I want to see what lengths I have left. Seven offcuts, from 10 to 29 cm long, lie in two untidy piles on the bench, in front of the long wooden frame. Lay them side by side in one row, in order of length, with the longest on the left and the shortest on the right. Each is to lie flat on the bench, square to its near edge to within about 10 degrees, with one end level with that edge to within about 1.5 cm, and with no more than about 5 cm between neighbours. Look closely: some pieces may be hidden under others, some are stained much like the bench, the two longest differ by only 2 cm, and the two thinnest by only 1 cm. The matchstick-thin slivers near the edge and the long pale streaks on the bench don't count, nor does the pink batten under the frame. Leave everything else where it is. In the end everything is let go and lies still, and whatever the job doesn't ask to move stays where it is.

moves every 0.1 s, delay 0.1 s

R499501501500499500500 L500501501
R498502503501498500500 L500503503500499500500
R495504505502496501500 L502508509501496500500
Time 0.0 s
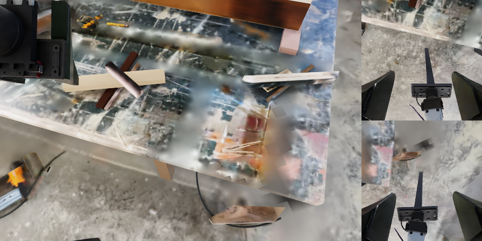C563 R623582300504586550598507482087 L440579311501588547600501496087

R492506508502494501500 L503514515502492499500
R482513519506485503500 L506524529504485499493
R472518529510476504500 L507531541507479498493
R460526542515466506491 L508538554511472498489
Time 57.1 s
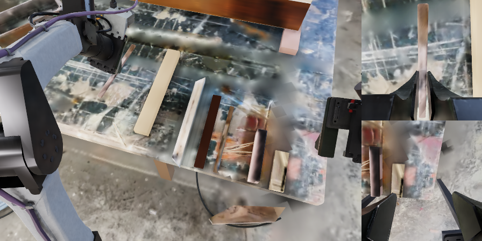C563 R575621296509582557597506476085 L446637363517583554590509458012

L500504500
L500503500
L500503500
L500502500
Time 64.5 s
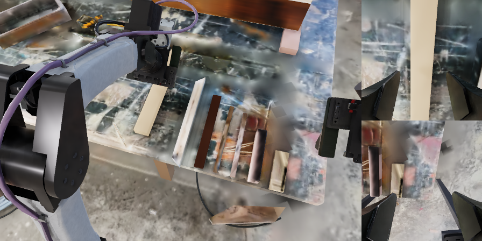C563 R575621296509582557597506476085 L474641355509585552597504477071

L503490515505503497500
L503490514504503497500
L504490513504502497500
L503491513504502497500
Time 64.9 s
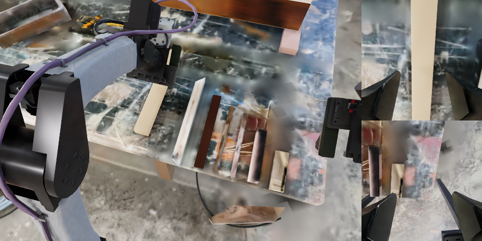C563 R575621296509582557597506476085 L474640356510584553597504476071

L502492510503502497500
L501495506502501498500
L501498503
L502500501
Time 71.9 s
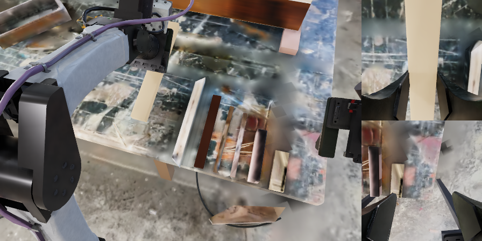C563 R575621296509582557597506476085 L475631359514579560597502474039

L522495465503500497490
L528491462505501496490
L527485470508500496490
L517498485504499497490
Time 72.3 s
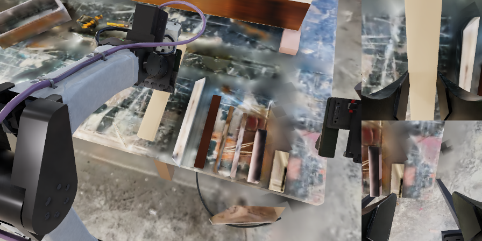C563 R575621296509582557597506476085 L480636347515581556596501473039

L507515492499498500490
L501522497496498502490
L499529497494499503490
L499527495494499503490
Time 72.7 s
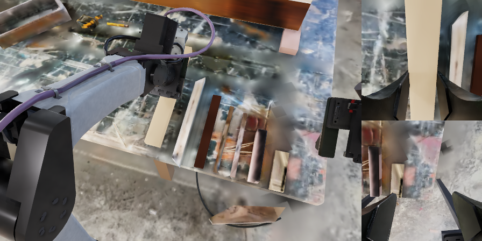C563 R575621296509582557597506476085 L483639344514582556597501474039

L500518496496500501490
L501508497
L501504498
L501504498
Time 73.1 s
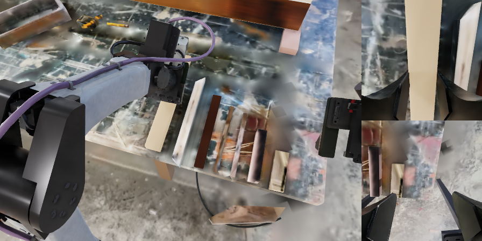C563 R575621296509582557597506476085 L483644344513584553597501475039

L501504498
L501504498
L501504498
L501504498
L501504497
L500513495497500501490
L499522494494500502490
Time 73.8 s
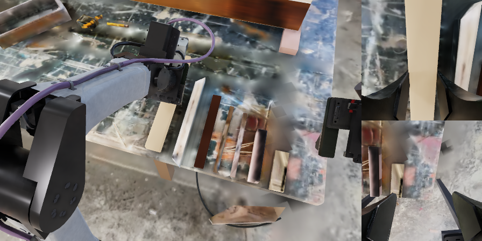C563 R575621296509582557597506476085 L483645343513584552597501475039

L499522494494500502490
L500518494495500502490
L501503498499500501523
L502494500501500500523
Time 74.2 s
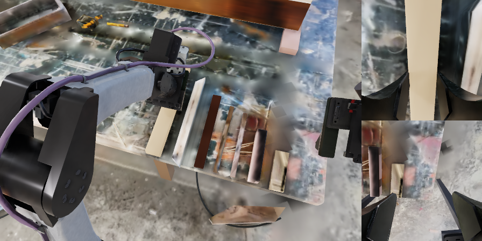C563 R575621296509582557597506476085 L482651342511587548597502475039

L502495500501500500522
L501495499
L501490499502501500500
L501485500503501499500
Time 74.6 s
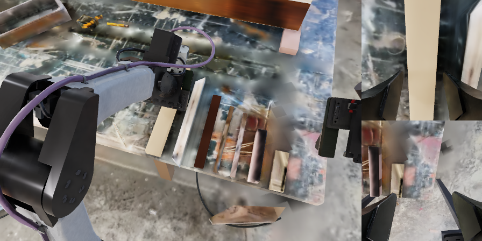C563 R575621296509582557597506476085 L483650343511587549597501475061

L501469502507501498500
L501453503511501496500
L495436498509500497511
L489427493505499498511
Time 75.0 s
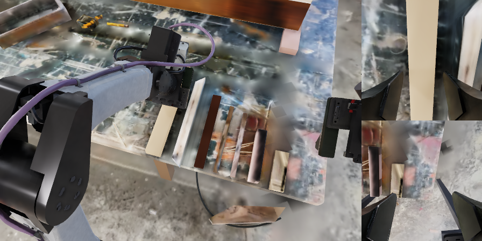C563 R575621296509582557597506476085 L483645343513584553597501475063

L482435485498498501517
L478445479492498503511
L477461475490498504511
L479472474489499505505
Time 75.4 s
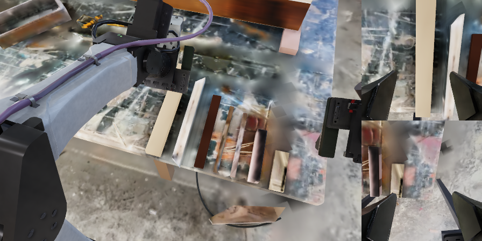C563 R575621296509582557597506476085 L481628343513582556597501477082

L484479476491500504505
L487480481494500503500
L490482486496500502500
L492482489
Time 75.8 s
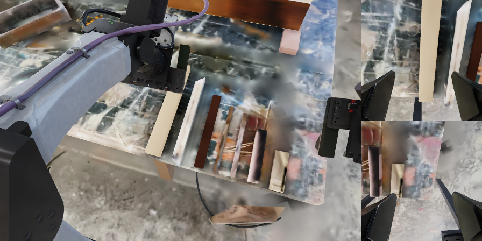C563 R575621296509582557597506476085 L478625339510586549598501478087

L493481492
L494482493
L494482493
L495484494
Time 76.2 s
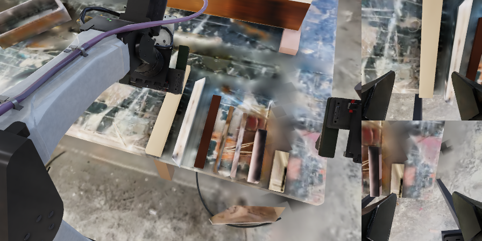C563 R575621296509582557597506476085 L477624338509587548598501479087

L496489495
L498496496
L499502497
L500503499
